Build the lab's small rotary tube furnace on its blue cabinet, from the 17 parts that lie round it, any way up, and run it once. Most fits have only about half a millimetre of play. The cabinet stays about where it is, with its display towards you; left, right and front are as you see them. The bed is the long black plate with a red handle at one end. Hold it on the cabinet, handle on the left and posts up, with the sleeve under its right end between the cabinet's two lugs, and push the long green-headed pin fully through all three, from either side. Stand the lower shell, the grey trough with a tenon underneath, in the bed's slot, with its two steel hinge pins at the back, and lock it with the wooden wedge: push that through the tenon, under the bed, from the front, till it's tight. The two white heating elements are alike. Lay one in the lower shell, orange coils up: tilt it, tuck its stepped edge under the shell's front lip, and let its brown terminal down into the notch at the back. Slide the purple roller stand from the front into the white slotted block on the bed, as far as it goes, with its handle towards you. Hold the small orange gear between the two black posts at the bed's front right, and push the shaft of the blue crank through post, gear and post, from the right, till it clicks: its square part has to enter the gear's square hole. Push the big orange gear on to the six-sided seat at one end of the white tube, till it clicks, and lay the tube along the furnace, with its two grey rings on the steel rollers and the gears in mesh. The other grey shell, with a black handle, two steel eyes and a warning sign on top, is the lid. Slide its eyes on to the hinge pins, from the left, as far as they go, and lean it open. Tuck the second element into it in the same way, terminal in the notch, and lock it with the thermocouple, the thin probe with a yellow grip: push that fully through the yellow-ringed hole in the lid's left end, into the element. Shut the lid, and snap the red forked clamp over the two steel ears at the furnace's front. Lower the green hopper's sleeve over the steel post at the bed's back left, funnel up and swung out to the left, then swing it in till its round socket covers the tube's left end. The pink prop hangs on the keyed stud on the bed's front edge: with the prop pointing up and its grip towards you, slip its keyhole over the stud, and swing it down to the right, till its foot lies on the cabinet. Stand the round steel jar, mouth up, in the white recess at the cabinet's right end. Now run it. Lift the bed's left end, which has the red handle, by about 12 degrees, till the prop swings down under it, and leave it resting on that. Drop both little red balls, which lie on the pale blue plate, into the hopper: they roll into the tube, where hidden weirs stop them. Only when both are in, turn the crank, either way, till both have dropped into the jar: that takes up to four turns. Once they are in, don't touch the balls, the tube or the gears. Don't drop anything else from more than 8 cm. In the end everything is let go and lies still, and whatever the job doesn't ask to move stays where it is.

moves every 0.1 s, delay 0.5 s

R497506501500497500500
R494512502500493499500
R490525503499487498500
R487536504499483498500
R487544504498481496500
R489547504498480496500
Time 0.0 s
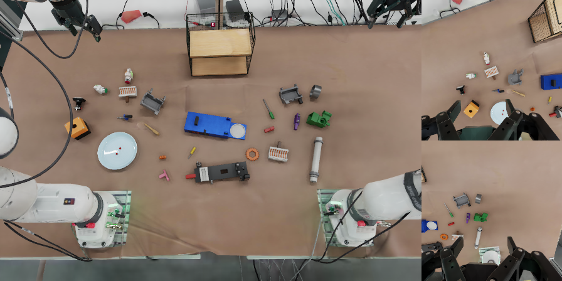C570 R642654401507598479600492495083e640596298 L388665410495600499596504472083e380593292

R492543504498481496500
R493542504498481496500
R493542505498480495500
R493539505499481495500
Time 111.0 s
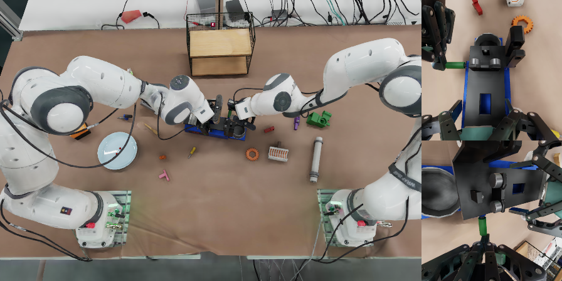C570 R519750381454581536419445519000e625624331 L499754363531595498482503402080e404616321

R503500491 L497511496
R503500490 L497511496
R503500490 L497511496
R502500490 L497511496
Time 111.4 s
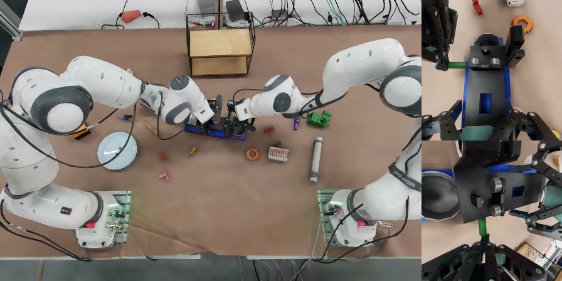C570 R519750380454581536419445519000e625624331 L499754363531595498482503402080e404616321

R502500490 L497511496
R502500490 L497511496
R502500490 L497511496
R501501490 L497511496
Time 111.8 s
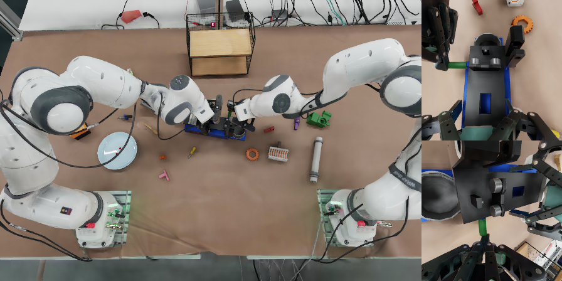C570 R519750380454581537419445519000e625624331 L499754363531595498482503402080e404616321

R500502491 L497511496
R498502491 L497511496
R497503492 L497511496
R497503492 L497511496
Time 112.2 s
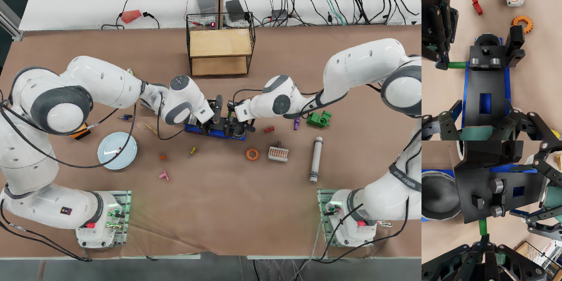C570 R520749380455581538418445519000e625623330 L499754363531595498482503402080e404616321

R497503493 L497511496
R497503493 L497511496
R497503493 L497511496
R497503493 L497511496
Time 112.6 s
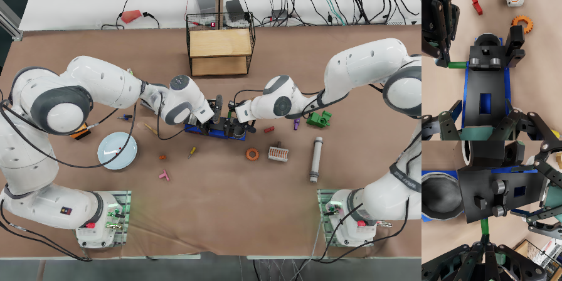C570 R521749380455581539418445519000e625622330 L499754363531595498482503402080e404616321

R497503493 L497511496
R497503493 L497511496
R500497500 L497501496
R504490507 L497491496
R506488510494504503500 L497476496
R508486513491508505500 L497461496
R508488514493508504500 L497460496
R511488519493510504500 L487454499500501506500
R514488521492512505500 L477450501502502510500
R515487521491513506500 L473449502503502512500
R516486521490514506500 L465452506503502513500
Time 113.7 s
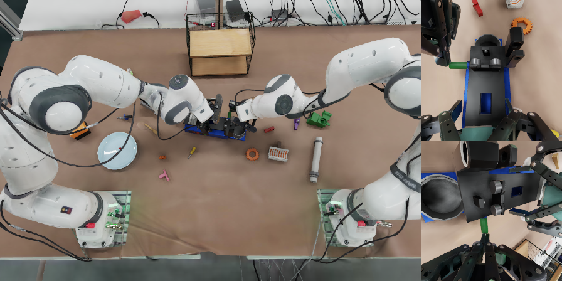C570 R521747379454581537420444523000e626621329 L499752363532595497482503402079e403616321

R517486519489515506500 L458457508503501514500
R517485518490514506500 L453464511504501514500
R518485517491514506540 L448472513504501515500
R518484516491514505540 L445478515505502515500
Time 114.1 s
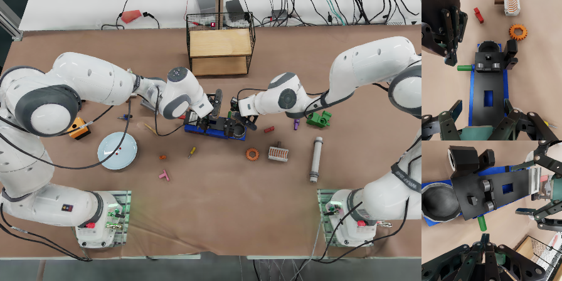C570 R522745379453582533426443535000e628620328 L497744364529596496480502402079e400611318

R518484516490514505540 L443481515505503516500
R517483515490514505540 L443484515505503516500
R517483513490513506534 L442485515505503516500
R518483513491513506521 L443485515505503515500
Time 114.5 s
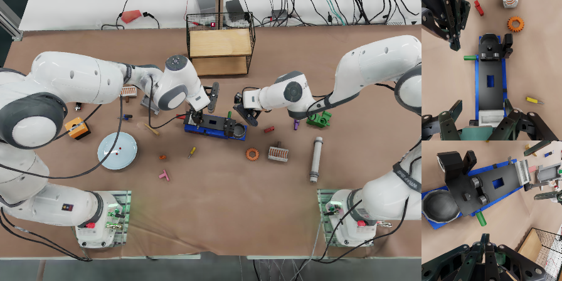C570 R526742379452582529436444552000e631618328 L488734367519598498479502402079e398605310

R518484514490514506508 L442487516505503515500
R518483514490514506500 L441488516505503516500
R517483515490514505500 L442489516505503516500
R518484515490514505500 L443491515505503516500
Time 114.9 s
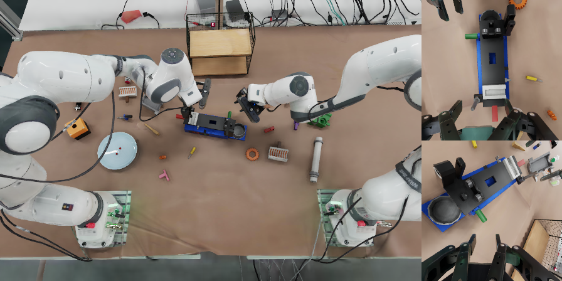C570 R529739379451583526447448567045e635616326 L475731372506600501476502403079e396602306

R517485515490514504500 L444493515505502516500
R516486515490514505500 L445494515505502516500
R516486515489514505500 L446499515505501516500
R516486515488514505500 L448504515505501515500
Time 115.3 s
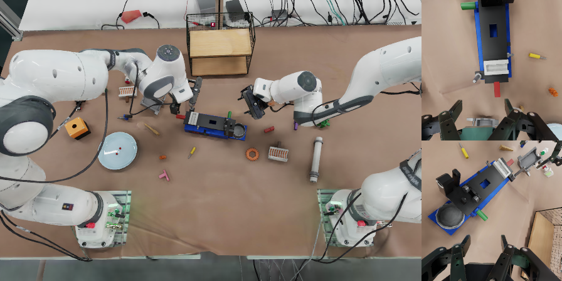C570 R533736377449583522460454579060e642614325 L461731378494600504473502404079e394601305

R514486516488514505500 L453507514505500515500
R514483515486516507500 L461514512504500514500
R514482514484518508500 L468519510504500513500
R514480512481521509500 L478519508504499510500
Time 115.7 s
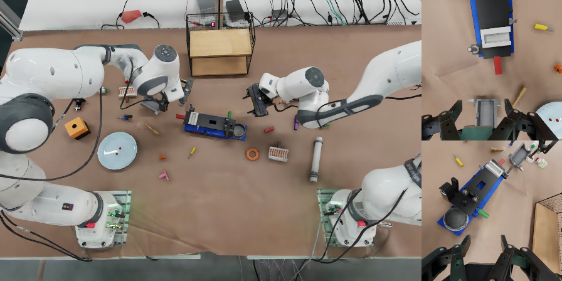C570 R537733375449584519472463589059e649613323 L447733383482598507469501405079e393601306

R514478512480522510500 L484517507503498507500
R514477512479522511500 L490508508503498505500
R513476512479522511500 L494499510504498503500
R513475511479523511500 L498492512505499503500
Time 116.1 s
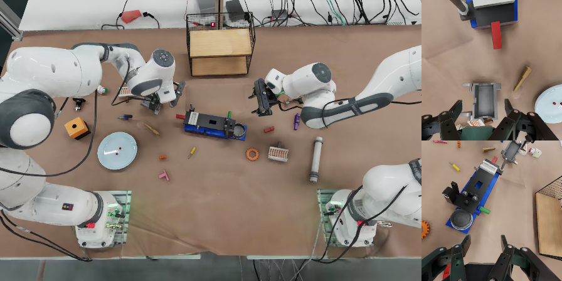C570 R542730374450585516486473595059e656612320 L434738386470595510466500406079e393602308

R512473511479523511500 L499489512505499502500
R512472511479523510500 L500489512505499502500
R513471511479522510500 L499489511505499502500
R513470511479522510500 L499490509504499502500
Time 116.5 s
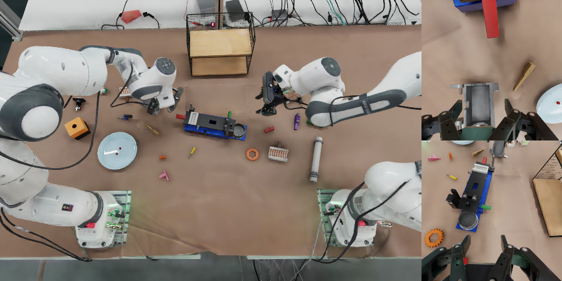C570 R548727371451586511506491599059e664611316 L429746385465593509466497406079e394605312

R513468511479523510500 L498492505503499502500
R513467511478523510500 L497494501
R513467511479523509500 L496496499
R512466511479522509500e529511486 L497497498
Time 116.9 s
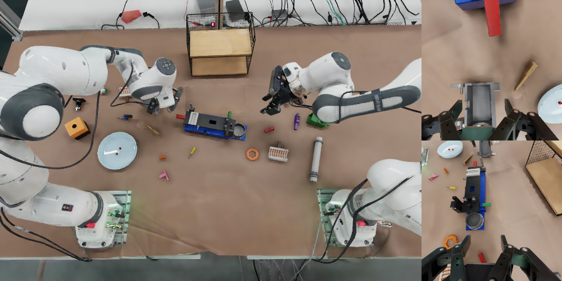C570 R553723369450586505527510596059e672612312 L429745387465593510466498406079e394605313

R512465510479522509500 L498497498
R513464510479522508500 L498498499
R513464511480523508500 L499499499
R513463511480523508500
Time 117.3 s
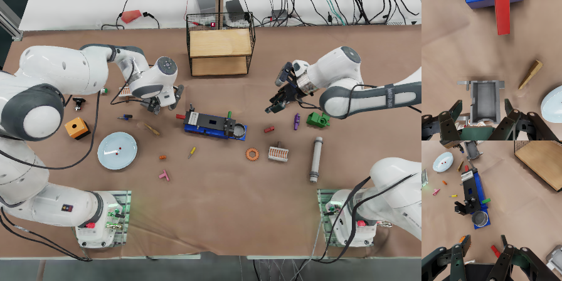C570 R559719366449586499546529584059e678612308 L429744389464592513467501406079e394605312

R513463511480523508500 L499501498
R513462511480522508500 L499501498
R512462512481521508500 L499501498
R507465515487517508500 L499501498
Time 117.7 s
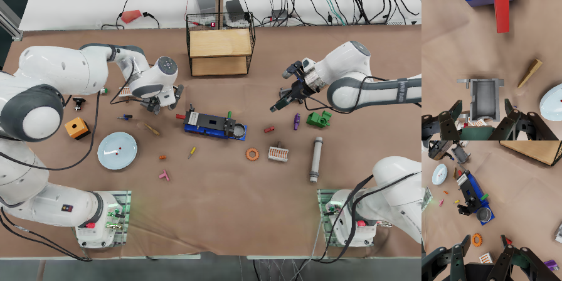C570 R564716363449586492562544565059e682611303 L429743389463592513467501405079e394605312

R505466515489515508500 L499501498
R504466515490514508500 L500501498
R504467515490513508500
R504467517491512509500
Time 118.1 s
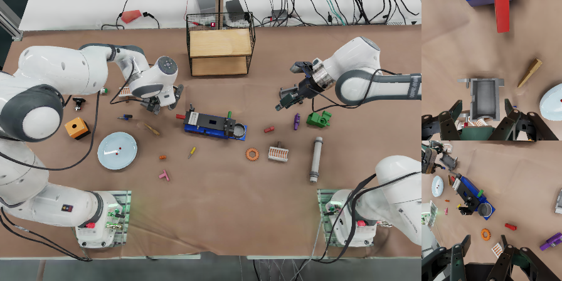C570 R569712359449585486575552540059e685610297 L429743389463592513467501405079e394605312

R504468518492512509500
R503468518492512508500
R502469519494510508500
R501469519495509508500
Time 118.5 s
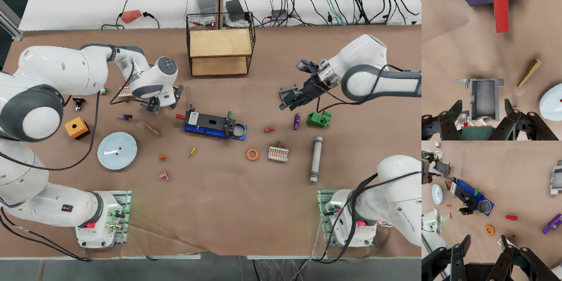C570 R572710357448584482580555523059e686609294 L429743388463592513467500405079e394605312

R500470520495509509500
R499471521497507509500
R498472522499506509500
R497472523500505509500
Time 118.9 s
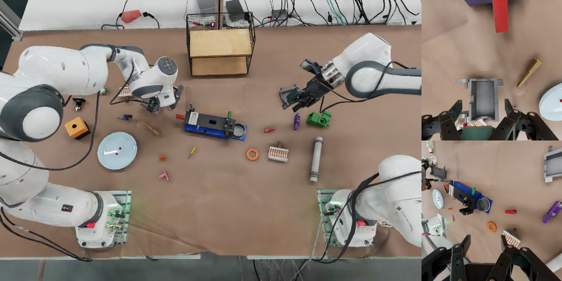C570 R575709356448583479583555510059e687609292 L428743388463592513467500405079e394605312

R497472523501504509500
R497472523501504509500
R498475522501503508500
R498481516501501507500
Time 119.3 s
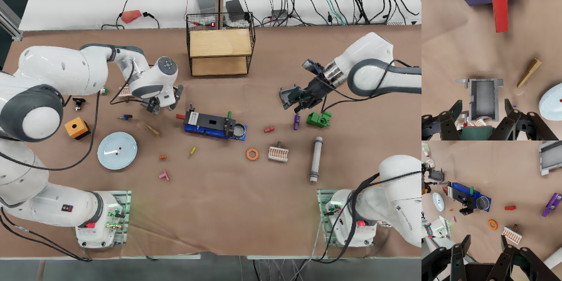C570 R575708355447582477584555503059e687609290 L428743388463592513467500405079e394605312

R498488508501499505500
R499496501500498503500
R499501498
R500504498
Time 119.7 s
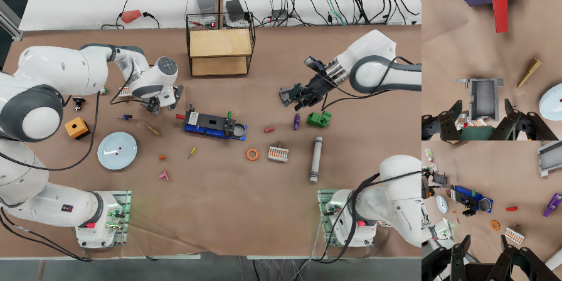C570 R575705358444580479582557500059e688609290 L429743388463592513467500406079e394605312

R500504499
R499504499
R499503500
R498503500
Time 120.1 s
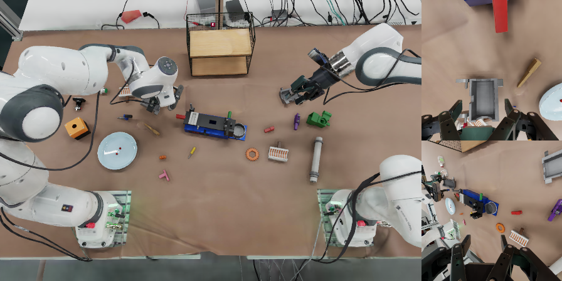C570 R575700361440577480579561500059e690611290 L429743388463592513467500406079e394605312

R499502500
hold
R500501502
R501501502
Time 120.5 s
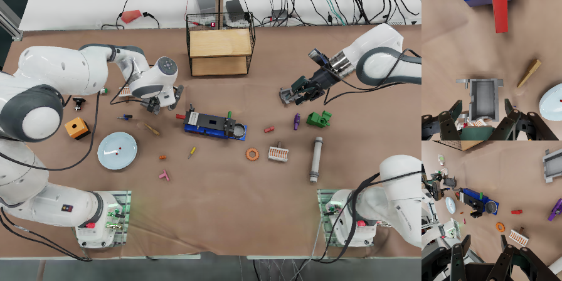C570 R575701361440577479579562500059e690611290 L429743388463592513467500406079e394605312

R501501502
R501501502 L496504502
R501501502 L494508504
R501501502 L493510504
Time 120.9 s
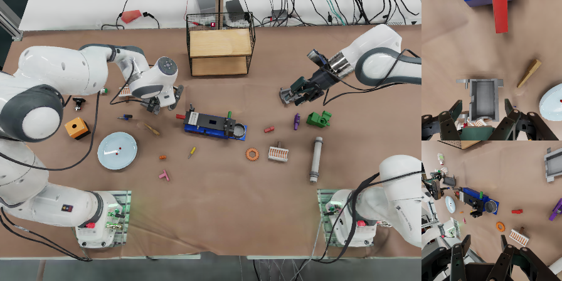C570 R575701360440577479579562501059e690611291 L429743388463592513467500406079e394605312

R501501502 L492512505
R501501502 L493513505
R501501502 L495514505
R501501502 L496516506
L496517506
L496518506
L496519506
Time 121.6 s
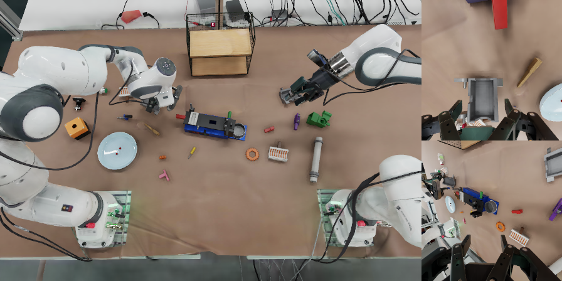C570 R575701360440577479579562501059e690611291 L427744388463592513467500406079e394605312

L496519506
L496519506
L497517506
L497516506
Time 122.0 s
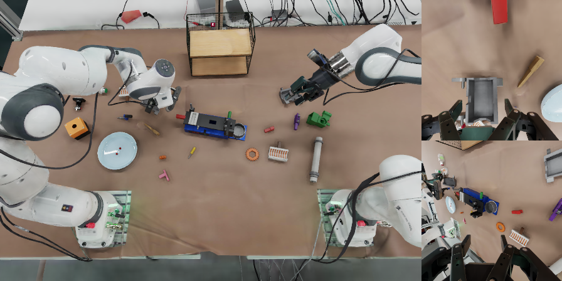C570 R575701361440577479579562501059e690611291 L426746388463592513467501406079e394605313

L497516505
L496517505
L496517504
L497516505
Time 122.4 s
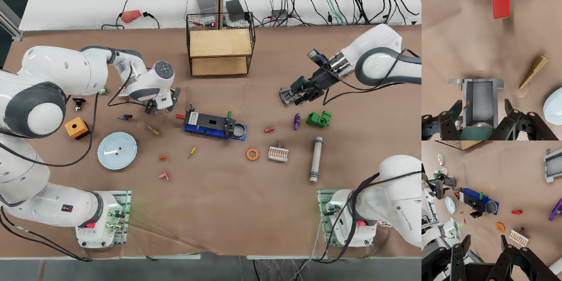C570 R575701361440577479579562501059e690611290 L425749389463592514467501406079e394606314

L498514505
L498512505
L498512505499499501460
L499511505499499500460
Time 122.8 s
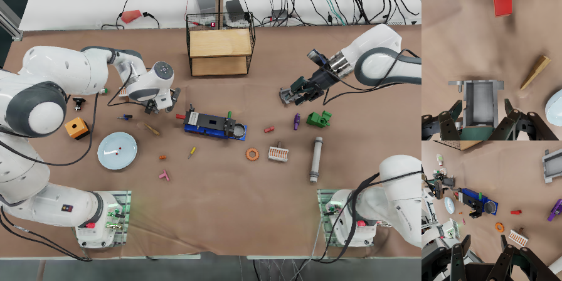C570 R575701361440578479579561501059e689611290 L425749389463592514467501406079e394607315

L500509506499499500460
L501506506499500500460
L502503506500500500460
L502501504500500500464
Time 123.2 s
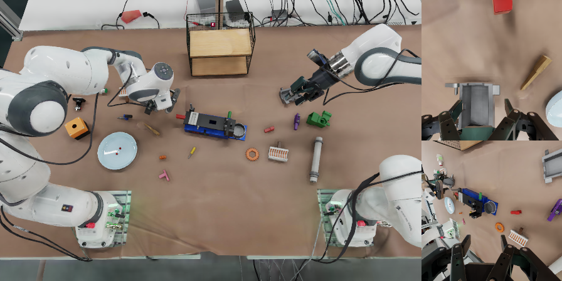C570 R575701361440578479579561501059e689611290 L424751389463592514467501406079e394607315

L501499502500500500472
L500499501500500500471
L500499500500500500471
hold
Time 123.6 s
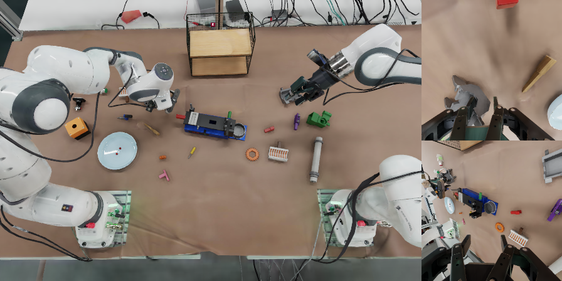C570 R575701361440578479579561501059e689611290 L424753390463592512468500405033e394609317

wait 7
L500499500500500501540
L500499500500500501540
L500499500500500501540
L500499499500500501540
L500500498499500501534
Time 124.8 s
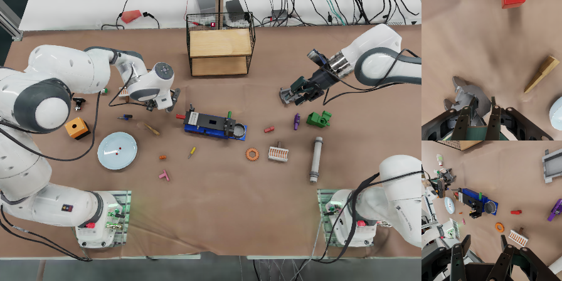C570 R575701361440578479579561501059e689611290 L424753390463592513468500405029e394609318

L500500498499500500522
L500500499500500500511
hold
hold
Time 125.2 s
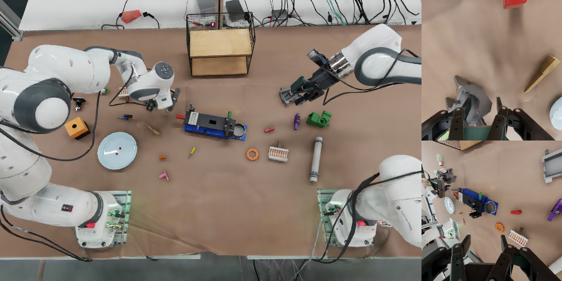C570 R575701361440578479579561501059e689611290 L424753391463592513468500405055e394609318

hold
hold
hold
hold
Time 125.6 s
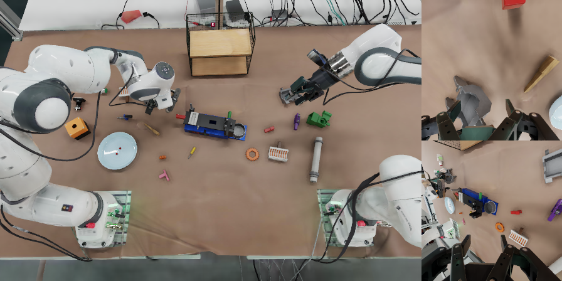C570 R575701361440578479579561501059e689611290 L424753390463592513468500405083e394609318

hold
L504490498
L508480497
L512470495
L513461493
L509466493
L504475494
L500485494
L498493492497500500500
L498496491497500499500
L498496492497500499500
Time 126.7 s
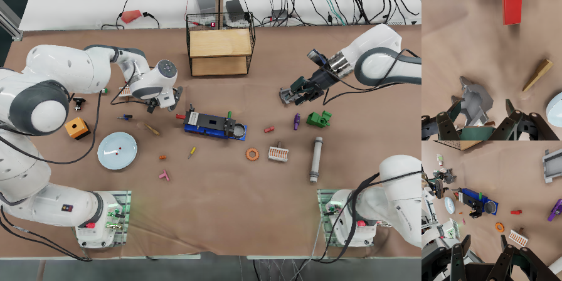C570 R575701361440578479579561501059e689611290 L428748391463592514468501405083e394608316

L498496493
L498495495
L497495496
L498496497
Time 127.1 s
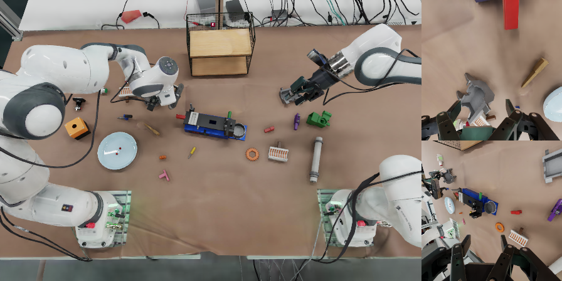C570 R575701361440578479579561501059e689611290 L428744391462591515468502405083e394606313

L498498498
hold
hold
L500502501
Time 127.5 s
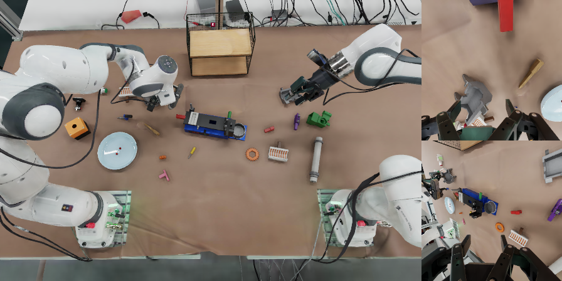C570 R575701361440578479579561501059e689611290 L429744389463592512468500405083e394605313

L501502502
L501502502
L501502502
L501502502
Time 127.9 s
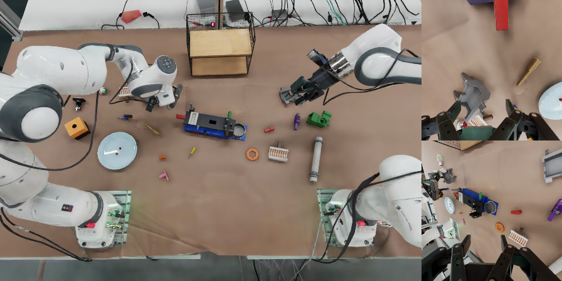C570 R575701361440578479579561501059e689611290 L428742389463592513468500405083e394604311

L501502502
L501502502
L502502502
L502502502
L502502502
L502502502
L502502502
L502502502
L502502502
L502501502
L501501502
L501500502
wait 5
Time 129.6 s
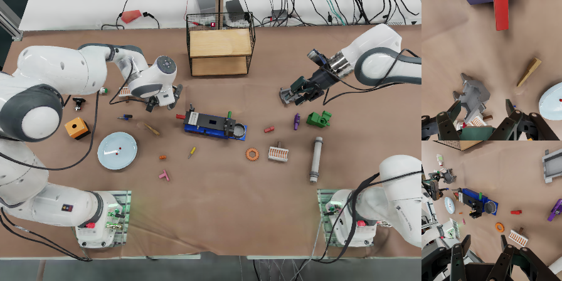C570 R575701361440578479579561501059e689611290 L428743389463592512468500405083e394605312

L501499500500497499461
L501498501501494497461
L503496503502489495462
L505494505503484493477
L507493508504479491492
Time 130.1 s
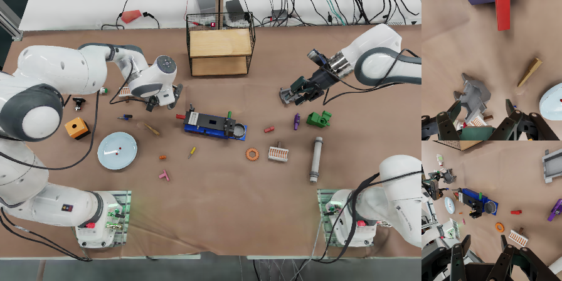C570 R575701361440578479579561501059e689611290 L428743389463592512468500405083e394605312

L508492511504476490500
L509493513504474490500
L510494514504474490500
L511497515503473490500
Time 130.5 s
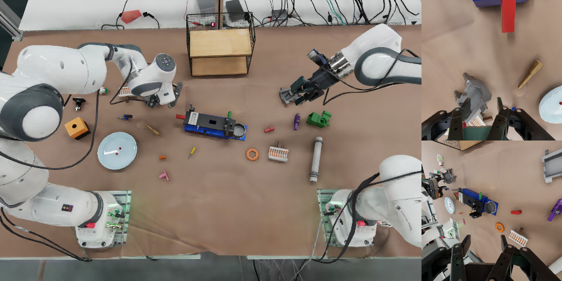C570 R575701361440578479579561501059e689611290 L429743390465593511473501404048e394605312

L513501515502473490500
L513504515501473490500
L513507515501472490500
L512510514500472490500
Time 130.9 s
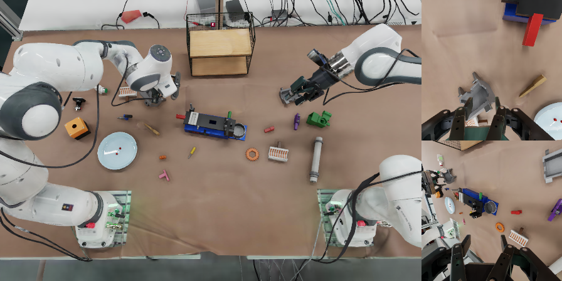C570 R575701361440577479579561501059e690611290 L431740393472596508495507400044e393605313

L511513513500472490500
L509515510499472491500
L507517507499473492500
L505513504499480494500
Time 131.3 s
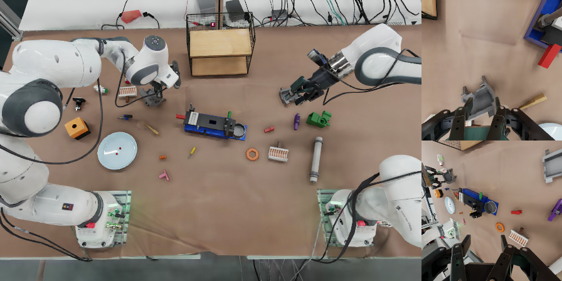C570 R575701361440577479579561501059e690611290 L435739397480598504522508403044e392606315

L504511502498484495500
L504509500498485496500
L503505500499488497500
L502505500499492498500
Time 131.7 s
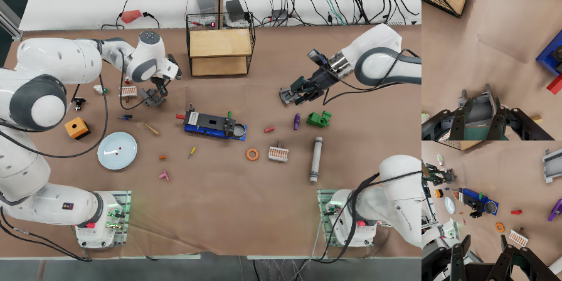C570 R575701361440577479579561501059e690611290 L437743401490599500548505412044e392609319

L502506499500495499500
L502508499500496499500
L502509499500496499500
L501508498499497499500
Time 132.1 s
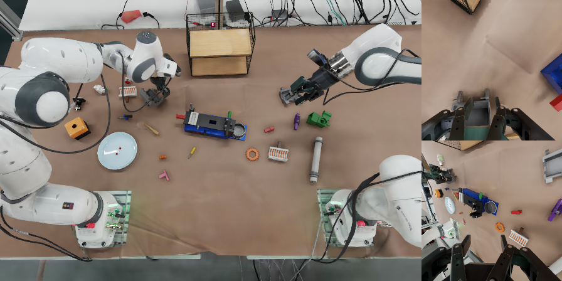C570 R575701361440577479579561501059e690611290 L438747402494600497561501421044e391612321

L501505498499497500500
L501502499
hold
L502499499
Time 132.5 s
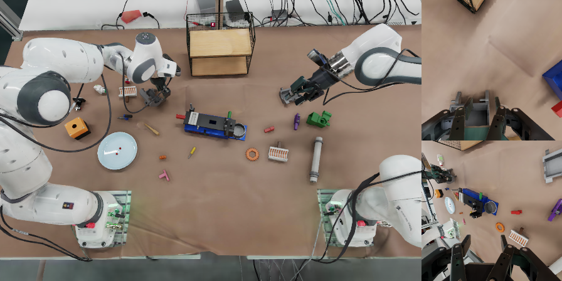C570 R575701361440577479579561501059e690611290 L438749402496600497564500423044e391613322

L501499499
L501499498
L501499498
L501499498
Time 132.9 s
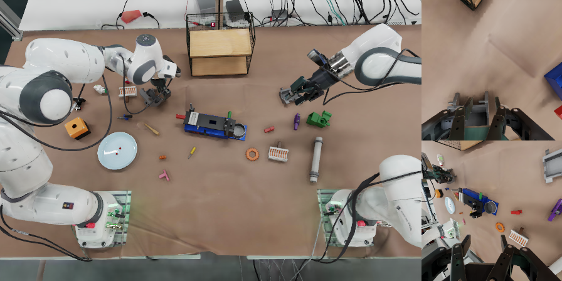C570 R575701361440577479579561501059e690611290 L438751402496600496564500423044e391614323

L501499498
L501499498
L501499498
L501499498
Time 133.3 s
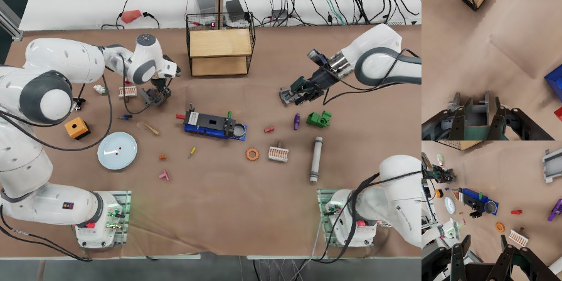C570 R575701361440577479579561501059e690611290 L438751402496600496565500424044e391614323

hold
hold
hold
hold
hold
